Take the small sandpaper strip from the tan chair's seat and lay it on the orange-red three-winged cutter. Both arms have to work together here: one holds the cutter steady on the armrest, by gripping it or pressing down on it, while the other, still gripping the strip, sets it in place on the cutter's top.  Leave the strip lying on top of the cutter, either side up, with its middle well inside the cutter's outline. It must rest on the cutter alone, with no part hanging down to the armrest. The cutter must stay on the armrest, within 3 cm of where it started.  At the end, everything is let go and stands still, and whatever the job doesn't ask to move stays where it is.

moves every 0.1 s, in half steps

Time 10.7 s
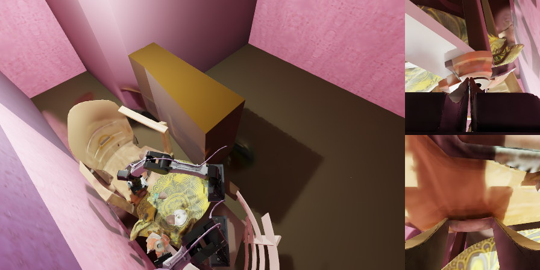C556 R397827351487599494576513564054 L453780260476595521410486460001

R459374504501500518490
R457362502501500520490
R472364500502500516490
R484362496502500512490
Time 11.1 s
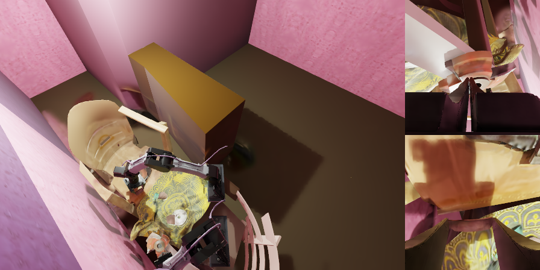C556 R396814351485599494576515564054 L453780260476595521410486460001

R488360484502500512490
R494360471504500515490
R497366461504500515490
R509380451505502511490
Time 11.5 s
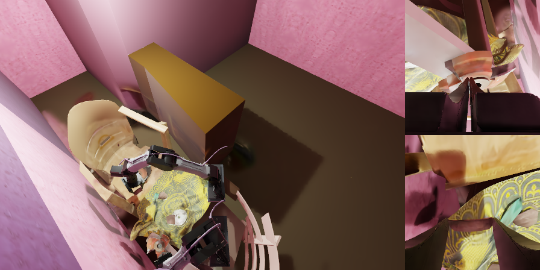C556 R398800346485599495574515565054 L453780260476595521410486460001

R514392445505506509490
R520402442507508507490
R523404439507508509490
R523404439507508509490
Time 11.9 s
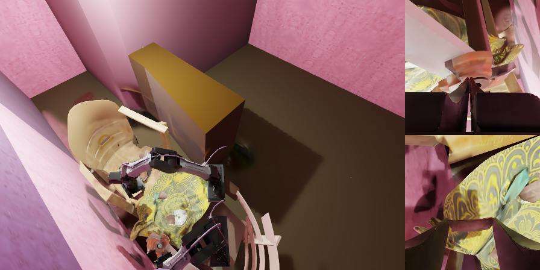C556 R404793335488599498575510565054 L453780260476595521410486460001

R522404441507508509490
R520406442507510511490
R522408441507510511490
R526410441505510509490
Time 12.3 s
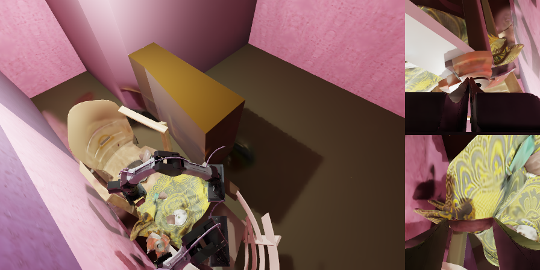C556 R411785324491600501576506565054 L453780260476595521410486460001

R527410439505510509490 L502502500
R527412439505510511490 L502504500500500498500
R525414437505510511490 L504506503
R525416435505510511490 L504506503503500496500
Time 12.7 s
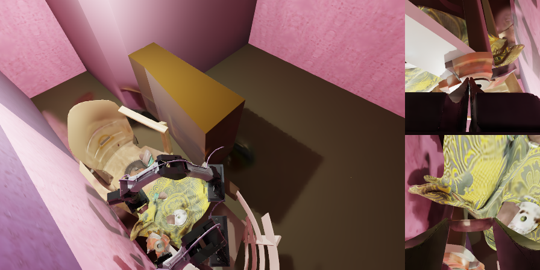C556 R419779313495600505577500564054 L453780260476595521409486460001

R523418435505512511490 L506506503
R516416432502512514490 L504506503
R514416427502512516490 L504506503503500496500
R517418426500512514490 L506508503
